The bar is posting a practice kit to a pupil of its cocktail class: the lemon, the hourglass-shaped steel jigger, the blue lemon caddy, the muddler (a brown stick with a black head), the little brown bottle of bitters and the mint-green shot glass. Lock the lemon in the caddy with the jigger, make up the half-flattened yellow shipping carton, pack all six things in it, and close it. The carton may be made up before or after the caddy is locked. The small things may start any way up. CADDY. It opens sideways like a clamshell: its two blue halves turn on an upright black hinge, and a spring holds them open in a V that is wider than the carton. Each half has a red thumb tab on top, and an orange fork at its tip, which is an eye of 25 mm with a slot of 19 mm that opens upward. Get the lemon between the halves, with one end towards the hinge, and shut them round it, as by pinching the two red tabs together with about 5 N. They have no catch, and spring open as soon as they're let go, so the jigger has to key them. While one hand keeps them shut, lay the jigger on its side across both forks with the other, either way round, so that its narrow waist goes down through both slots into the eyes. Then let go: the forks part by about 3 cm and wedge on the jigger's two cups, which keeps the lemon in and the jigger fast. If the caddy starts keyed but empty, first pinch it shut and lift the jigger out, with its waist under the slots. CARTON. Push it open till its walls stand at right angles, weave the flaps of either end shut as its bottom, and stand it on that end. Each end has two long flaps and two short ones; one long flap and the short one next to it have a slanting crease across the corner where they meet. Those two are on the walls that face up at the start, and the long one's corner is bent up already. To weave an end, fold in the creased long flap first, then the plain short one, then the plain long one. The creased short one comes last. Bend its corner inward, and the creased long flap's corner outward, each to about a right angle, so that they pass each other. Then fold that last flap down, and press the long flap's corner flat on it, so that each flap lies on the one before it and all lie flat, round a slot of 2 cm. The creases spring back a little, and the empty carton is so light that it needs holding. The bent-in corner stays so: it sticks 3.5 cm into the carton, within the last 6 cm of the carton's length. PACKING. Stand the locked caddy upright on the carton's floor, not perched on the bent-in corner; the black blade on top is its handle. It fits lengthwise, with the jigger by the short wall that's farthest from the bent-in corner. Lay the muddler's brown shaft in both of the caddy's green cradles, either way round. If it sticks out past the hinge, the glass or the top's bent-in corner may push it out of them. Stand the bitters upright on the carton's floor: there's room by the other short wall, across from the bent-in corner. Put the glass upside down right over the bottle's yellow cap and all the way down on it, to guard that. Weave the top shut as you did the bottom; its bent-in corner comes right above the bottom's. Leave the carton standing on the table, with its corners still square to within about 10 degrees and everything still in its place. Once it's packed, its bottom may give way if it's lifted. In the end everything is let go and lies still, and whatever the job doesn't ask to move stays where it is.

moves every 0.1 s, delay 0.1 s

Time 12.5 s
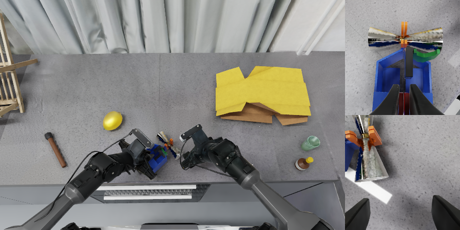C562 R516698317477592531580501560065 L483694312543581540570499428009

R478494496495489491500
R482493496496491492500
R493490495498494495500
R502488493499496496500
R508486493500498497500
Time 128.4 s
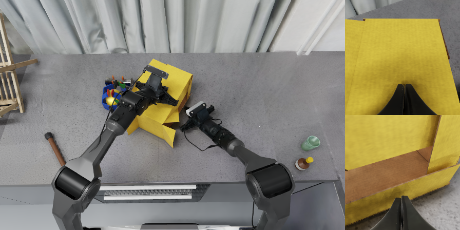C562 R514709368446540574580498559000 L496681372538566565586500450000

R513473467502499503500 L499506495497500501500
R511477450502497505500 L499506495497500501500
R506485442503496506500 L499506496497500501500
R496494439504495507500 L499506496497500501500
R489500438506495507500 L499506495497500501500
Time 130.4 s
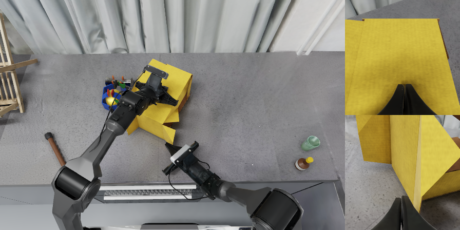C562 R496705328435526571574499568000 L496681372538566565586500450000

R517500517 L499506496497500501500
R512498521 L499506496497500501500
R507496525 L499506496497500501500
R499495528500499502500 L499506496497500501500
R494495529 L499506496497500501500
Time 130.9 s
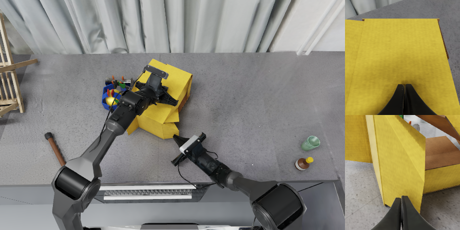C562 R502706337434526570572499569000 L496681372538566565586500450000

R487494528501500502500 L499506496497500501500
R483493526 L499506496497500501500
R487493517 L499506496497500501500
R492493509 L499506496497500501500
R503492494 L499506496497500501500
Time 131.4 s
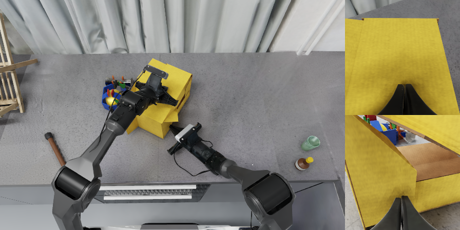C562 R499706346434526570572499569000 L496681372538566565586500450000

R512490483499500501500 L499506496497500501500
R523483474499499502500 L499506496
R530473470500499504500 L499506496497500501500
R526461479500498505500 L499506496497500501500
R520454490500497506500 L499506496
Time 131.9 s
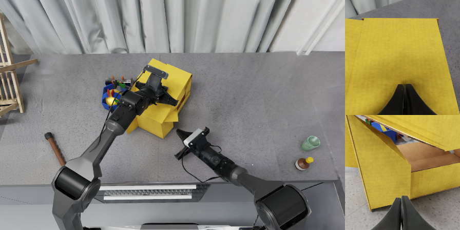C562 R508700338433525570573502569000 L496681372538566565586500450000

R516450498500498504500 L499506496
R515450502 L499506496
R511453505501500500500 L499506496
R509458509502502499500 L499506496
R500474512 L499506496
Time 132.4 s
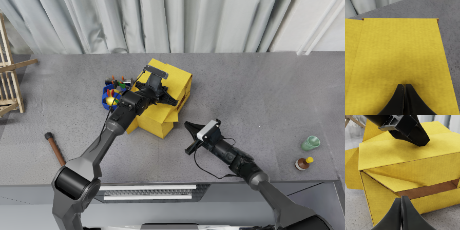C562 R513682338430521568570502571000 L496681372538566565586500450000

R493488515500502499500 L499506496
R493497512 L499506496497500501500
R496502508498502500500 L499506496
R499504505497502500500 L499506496
R500503505498503500500 L499506496
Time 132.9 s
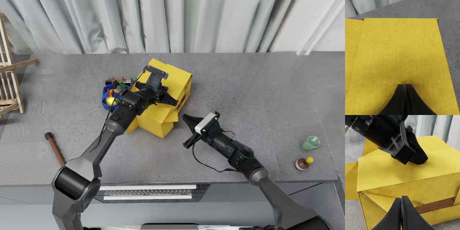C562 R511676341430520568570499572000 L496681372538566565586500450000

R501502505498503500500 L499506496497500501500
R501502505498503500500 L499506496497500501500
R501502505498503500500 L499506496
R501502505498502500500 L499506496
R501502505498502501500 L499506496497500501500
R501502505498503501500 L499506496
R501501504498502501500 L499506496
R501501504498502501500 L499506496
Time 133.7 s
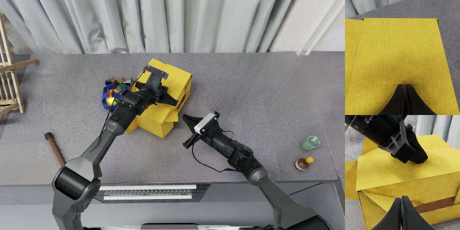C562 R511677341430521568570499572000 L496681372538566565586500450000

R501501504498502501500 L499506496497500501500
R501501504498502500500 L499506496
R501501504498502500500 L499506496
R501501504498502501500 L499506496
R501501504498503501500 L499506496
R501501504498503501500 L499506496497500501500
R501501504498503501500 L499506496
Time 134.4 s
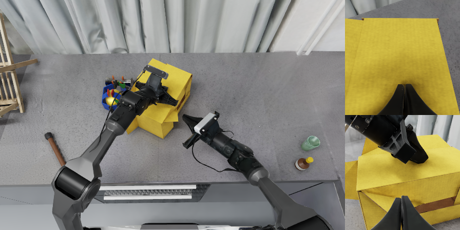C562 R511677341430521568570499572000 L496681372538566565586500450000

R501501504498502501500 L499506496497500501500
R501502504498502500500 L499506496
R501502504498502500500 L499506496
R501501504498502500500 L499506496
R501502504498502500500 L499506496
R502501504498503501500 L499506496
